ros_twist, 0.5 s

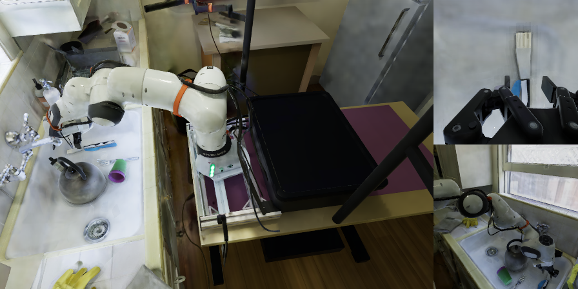R 661 -374 60, 27 -7 -96, 11 -99 11, 52. Camera 81 607 1058, -11 -64 -76, -99 17 0

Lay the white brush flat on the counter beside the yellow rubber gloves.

twist: {linear: {x: 0.007, y: -0.004, z: -0.019}, angular: {x: 0.00, y: 0.00, z: 0.00}}
gripper: {position: 0.052}
